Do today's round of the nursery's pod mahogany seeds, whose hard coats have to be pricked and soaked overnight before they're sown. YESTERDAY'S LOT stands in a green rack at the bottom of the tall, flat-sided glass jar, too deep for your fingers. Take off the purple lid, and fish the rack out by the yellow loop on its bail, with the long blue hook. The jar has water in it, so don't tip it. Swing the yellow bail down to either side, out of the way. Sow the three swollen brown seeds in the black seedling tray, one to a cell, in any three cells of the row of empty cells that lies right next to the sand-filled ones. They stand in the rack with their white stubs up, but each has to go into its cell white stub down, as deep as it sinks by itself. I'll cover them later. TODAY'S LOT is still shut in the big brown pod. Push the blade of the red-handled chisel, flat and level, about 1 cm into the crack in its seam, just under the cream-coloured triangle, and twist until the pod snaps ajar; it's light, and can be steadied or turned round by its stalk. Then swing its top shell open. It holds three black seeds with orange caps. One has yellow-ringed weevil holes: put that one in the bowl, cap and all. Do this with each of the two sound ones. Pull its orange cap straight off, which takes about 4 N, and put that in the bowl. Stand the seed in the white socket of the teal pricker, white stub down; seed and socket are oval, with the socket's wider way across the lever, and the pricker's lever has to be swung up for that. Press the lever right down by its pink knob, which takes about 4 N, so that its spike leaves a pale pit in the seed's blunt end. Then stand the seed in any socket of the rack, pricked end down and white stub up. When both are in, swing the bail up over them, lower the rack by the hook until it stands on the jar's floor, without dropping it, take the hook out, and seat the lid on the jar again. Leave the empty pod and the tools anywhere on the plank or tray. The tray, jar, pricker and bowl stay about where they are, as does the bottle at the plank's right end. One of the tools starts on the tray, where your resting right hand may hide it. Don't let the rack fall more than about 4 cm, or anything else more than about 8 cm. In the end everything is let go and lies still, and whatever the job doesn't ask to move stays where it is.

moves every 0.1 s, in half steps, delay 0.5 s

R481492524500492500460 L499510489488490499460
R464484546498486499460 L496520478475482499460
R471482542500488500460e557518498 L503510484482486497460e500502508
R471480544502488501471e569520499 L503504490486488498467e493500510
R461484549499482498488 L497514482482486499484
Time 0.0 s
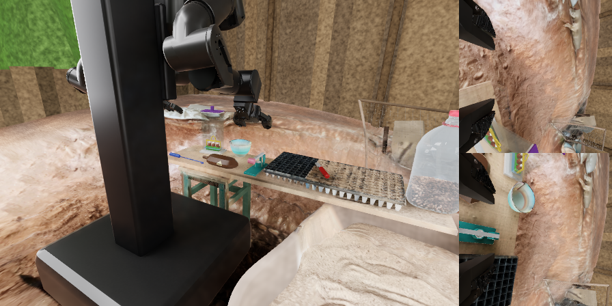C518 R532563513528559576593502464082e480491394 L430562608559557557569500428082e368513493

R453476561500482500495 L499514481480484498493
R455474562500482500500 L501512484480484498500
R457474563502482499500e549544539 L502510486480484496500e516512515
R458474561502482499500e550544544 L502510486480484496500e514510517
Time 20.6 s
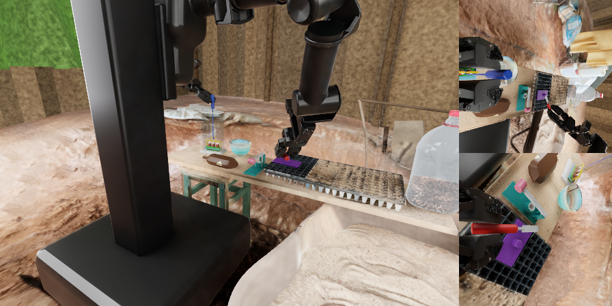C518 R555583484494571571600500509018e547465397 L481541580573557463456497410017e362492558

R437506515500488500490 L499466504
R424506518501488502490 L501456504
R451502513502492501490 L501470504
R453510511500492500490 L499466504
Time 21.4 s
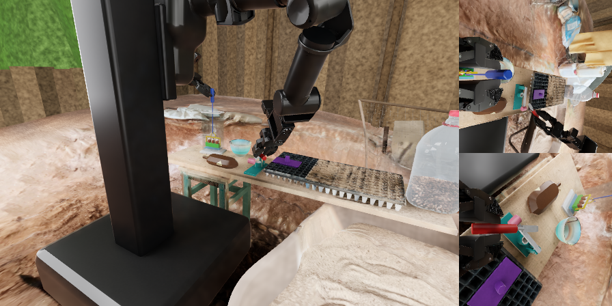C518 R533585489483571569597500524018e546468398 L480532580573557463457497410017e361489560

R446532514500492500490 L500438500
R433540514499492502490 L506420502
R461524512 L503448503
R466522509499496502490 L501448504
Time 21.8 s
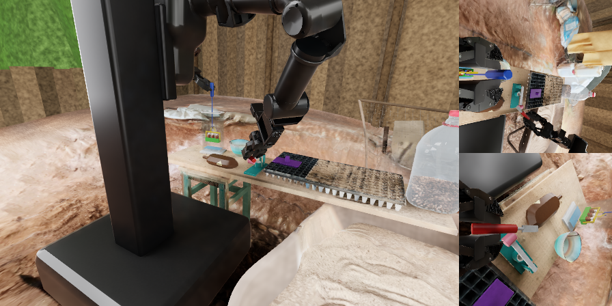C518 R522589491478571567595500532018e543474398 L480524580573557463457497410017e360487562

R462528510500492500490 L499436502
R451532513502492501490 L503418505
R469522508 L501446504
R487508502 L501446502
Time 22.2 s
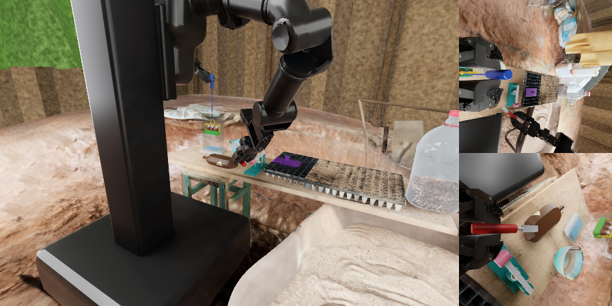C518 R512594493475571566593500536018e539481398 L480514580573557463457497410017e361485564

L500438500
L503430503
L503444503
L504454501
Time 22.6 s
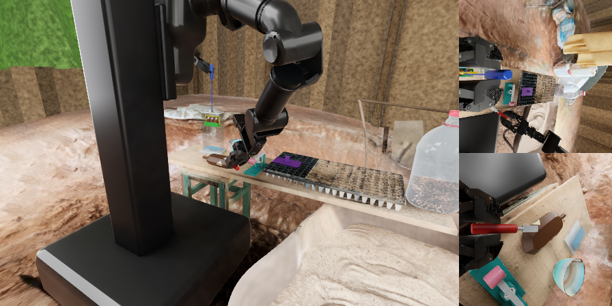C518 R505599495472570565592499540018e535487399 L480502580573557463457497410017e362482567

L502462501
L502468501
L502474501e516500509
L502478501e514502508
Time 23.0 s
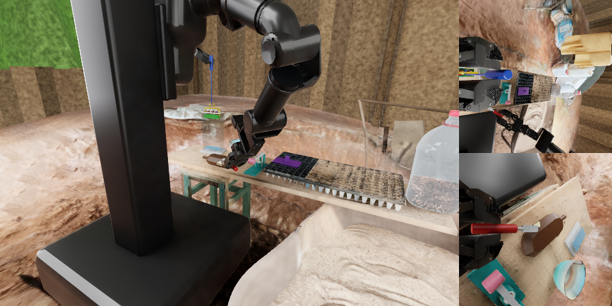C518 R505600495472571565592499540018e534488399 L480491580573558463457497410017e364478570

L502480501
L502482501
L502482501
L502482501
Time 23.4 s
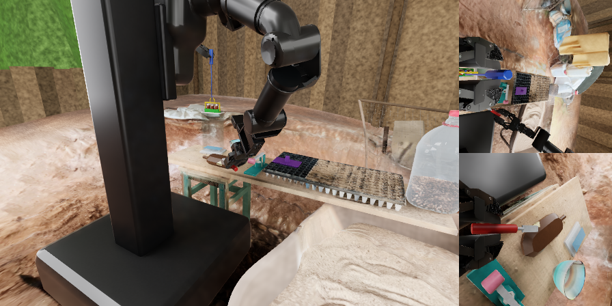C518 R504600495472570565592499540018e534488399 L480485580573558463457497410017e366476572

L502488501
L502496501
hold
hold
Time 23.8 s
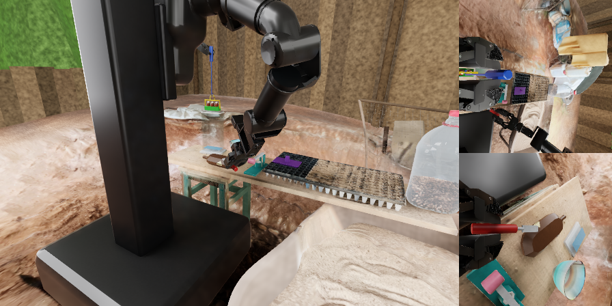C518 R504600495472570565592499540018e534488399 L480481580573558463457497410017e368476573

L475500485500496500490
L449498469500494500490
L451500474
L450502479499494502490
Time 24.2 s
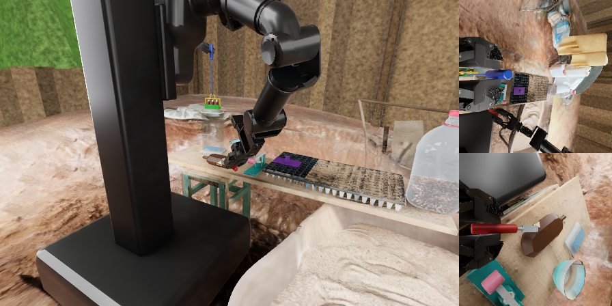C518 R504600495472570565591499540018e534488399 L480480580573558463457498410017e368476574

L438502478499492502490
L433500479502492501490
L432504489500492500490
L429508494500492500490
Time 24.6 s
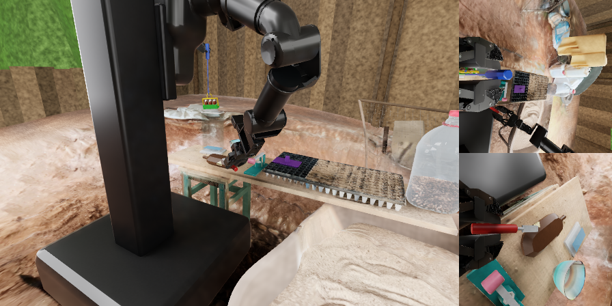C518 R504600495472570565591499540018e534488399 L473479576574557465459498409017e361476569

L432512499500492500490
L447532503500492500490
L459554511500490500490
L467560507498490499490
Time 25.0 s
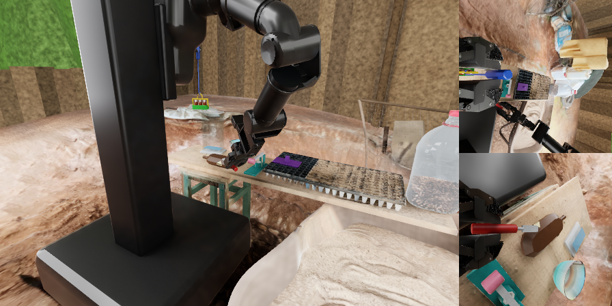C518 R504600495472570565591499540018e534488399 L461479571575557468462497407017e351477560

L477564506498492499490
L487572509500494500490
L491572508498494501490
L492572506498494501490
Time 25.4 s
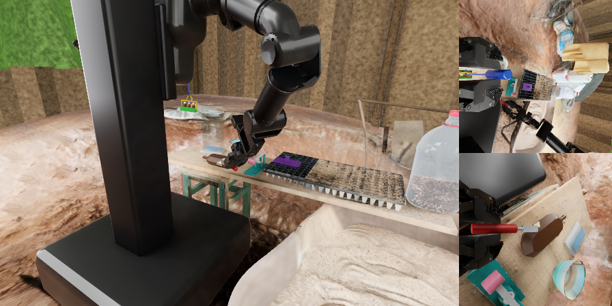C518 R504600495472570565591499540018e534488399 L449485572577558472468498405017e346484547

L493574508498494499490
L495572509498494499490
L495572509498492501490
L493574508498494501490
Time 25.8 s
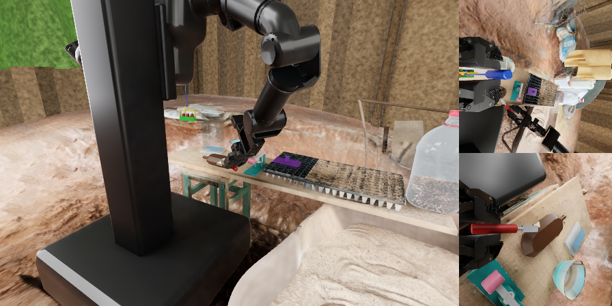C518 R504600495472570565591499540018e534488399 L446498574578557476472498404017e344491535

L493572508498494499490
L493572508498494499490
L493574508498494499490
L495572509498494501490
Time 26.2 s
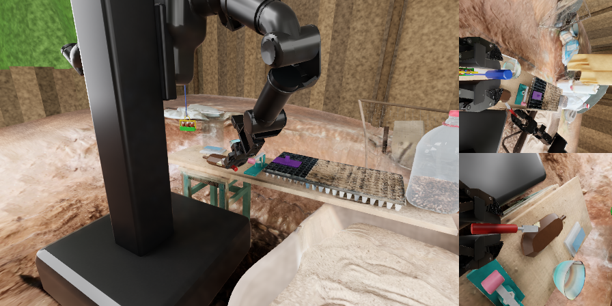C518 R504600495472570565591499540018e534488399 L445512576579558480477498403017e343494526

L497564503
L500552500
L500544500500498500490
L500524500
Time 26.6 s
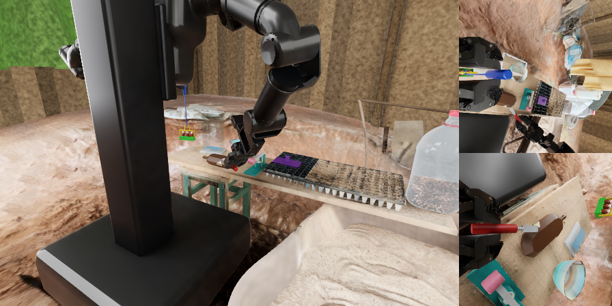C518 R504600495472570565591499540018e534488399 L444525578580557482480498402017e344496521

L501520498
L500522500
L500524500
L500512500
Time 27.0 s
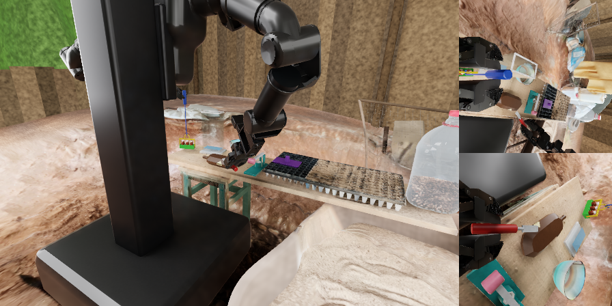C518 R504600495472570565591499540018e534488399 L443538579580558484482497402017e345497518

L500510500
L499514502
L499518502
L501516502
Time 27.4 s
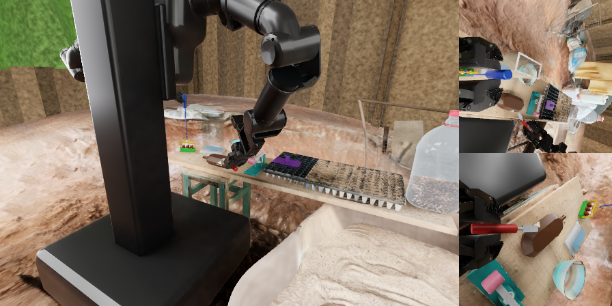C518 R504600495472570565591499540018e534488399 L443541579580558484483497402017e345498517

L501512502
L500508500
L499504502
hold
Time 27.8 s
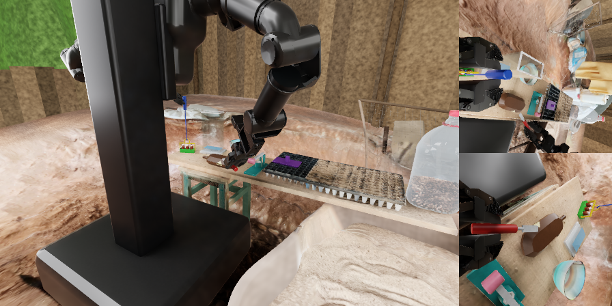C518 R504600495472570565591499540018e534488399 L443544579580558484482497402017e345499517

hold
L498500485
L496500470
L495488467
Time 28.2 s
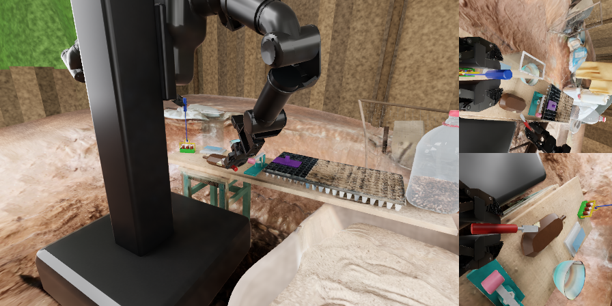C518 R504600495472570565591499540018e534488399 L443545579580557484482497402017e346499517

L495478476
L492460477504504499490
L489448474509510498490
L480472467519518499490
L474500459526526497490
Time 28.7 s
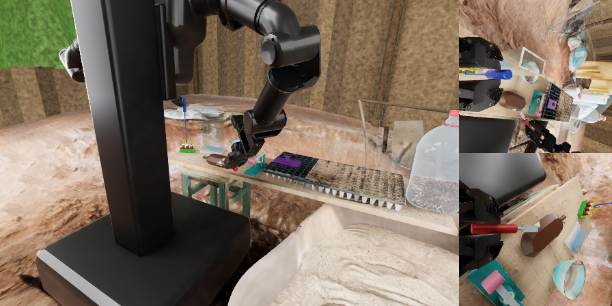C518 R504600495472570565591499540018e534488399 L443545575580557484483497402017e345498514

L470516452525528499490
L469518456525526499490
L469518456527526500490
L469518456527526500490
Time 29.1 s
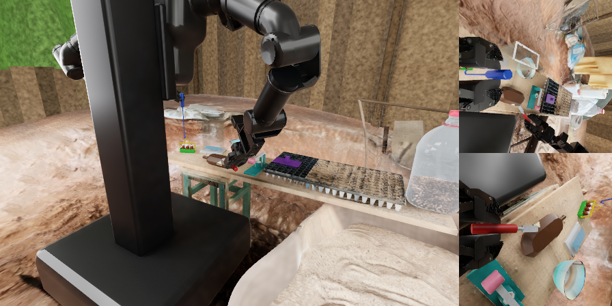C518 R504600495472570565591499540018e534488399 L441537570580558483477503403017e343495509

L470516454525528499490
L469516456525528499490
L471518456528526498490
L471518456528526498490
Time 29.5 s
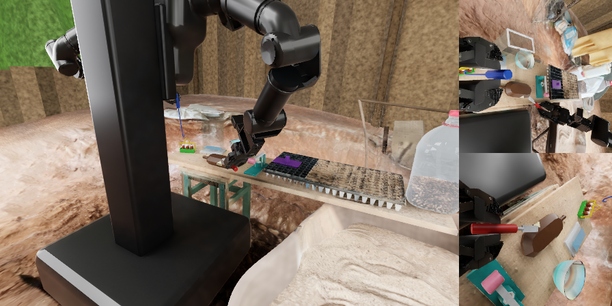C518 R504600495472570565591499540018e534488399 L435539560577561479456525414017e340491502

L471516456525526499490
L470514458525526499490
L472516461528526498490
L472518461528526498490
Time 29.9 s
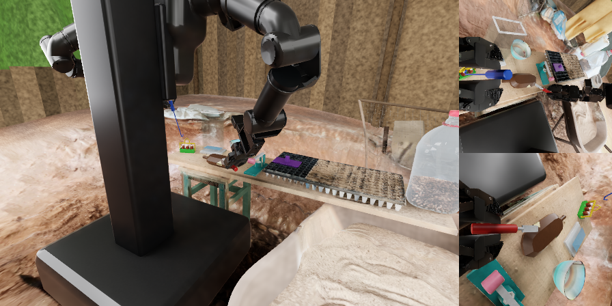C518 R504600495472570565591499540018e534488399 L430542552573564476442540429017e339489498

L474520468528526498490
L479520473528526498490
L484524483528528498490
L488526490528528498490
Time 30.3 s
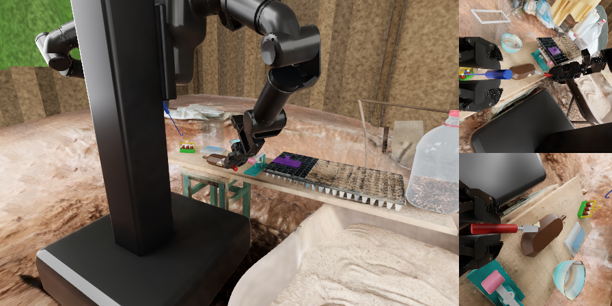C518 R504600495472570565591499540018e534488399 L425545543570567475431553451017e340487493

L491532502528526498490
L496534507528526498490e519532514
L499536516528526496490e523536521
L498540520528528498490
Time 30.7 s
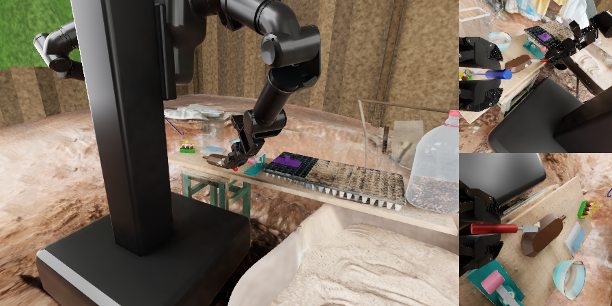C518 R504600495472570565591499540018e534488399 L419550535565572475424563482017e342490490

L504542528528526498490
L501544532531528501490
L501546532532530499490
L504546530532530499490e471470523
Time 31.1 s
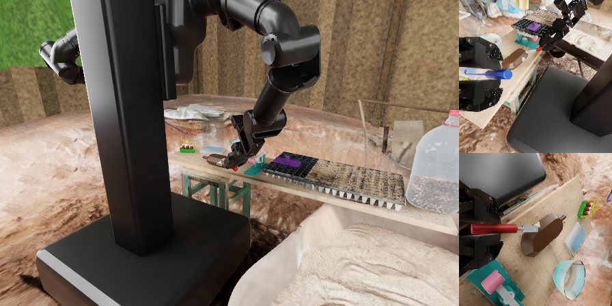C518 R504600495472570565591499540018e534488399 L418556534562575477424565507017e346495492

L503548532534532499490e449444539
L501548517529534500490
L503548511525532499490
L504546514525530499490
